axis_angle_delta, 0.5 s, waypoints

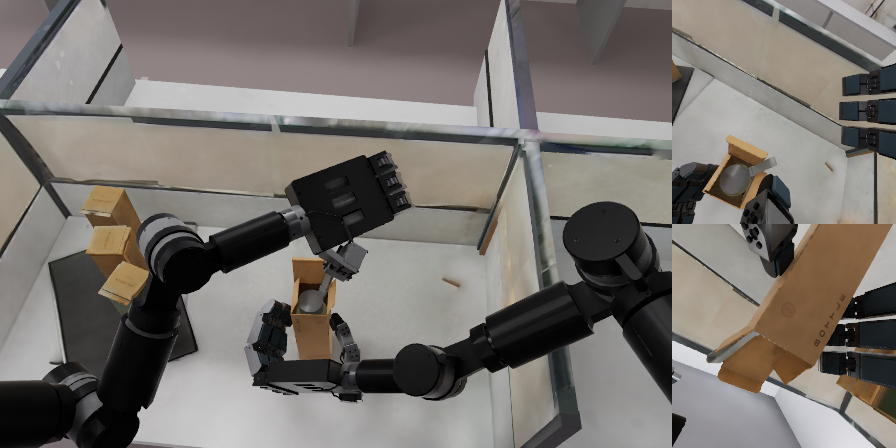R 424 16 147, 100 -3 6, -2 -99 -12, 52, tips -108 -57 137, -125 -131 135, -90 -137 135, -66 -156 128. L 480 -39 332, 24 33 -91, 95 -29 15, 91, tips -110 51 140, -142 153 136, -116 172 135, -91 192 127. Camera 1 -61 1032, 59 5 -81, 9 -100 0

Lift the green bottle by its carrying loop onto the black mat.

right position: 0.2 -0.1 0.1; rotation: -0.24 -0.74 -0.63 0.2; gripper: 5.1; thumb: 0.0 0.0 0.0; index: 0.0 0.0 0.0; ring: 0.0 -0.1 0.0
left position: -2.3 1.0 -5.6; rotation: 0.66 0.12 -0.75 30.7; gripper: 9.0; thumb: 0.0 0.0 0.0; index: -0.1 0.1 0.0; middle: 0.1 -0.1 0.0; ring: 0.0 0.0 0.0
